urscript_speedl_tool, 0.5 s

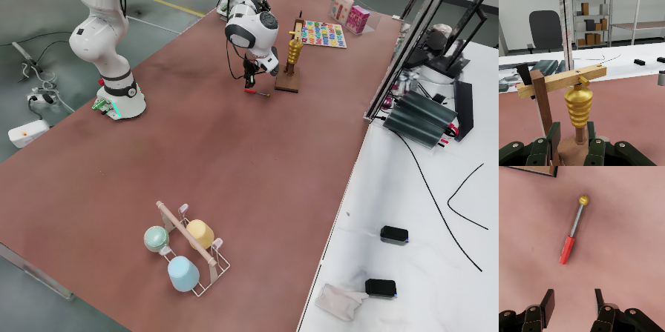R 41 751 1034, -13 94 32, 12 33 -94, 49. L 132 585 1285, 73 33 -59, -64 2 -77, 36. Camera 859, 6 80 59, 100 -7 0

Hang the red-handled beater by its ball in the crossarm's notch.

speedl(in_tool([0.039, -0.049, 0.039, -0.25, -0.12, 0.42]), a=5) # right
rq_move(112) # right
speedl(in_tool([0.000, 0.001, 0.000, 0.00, 0.00, 0.00]), a=5) # left
rq_move(154) # left
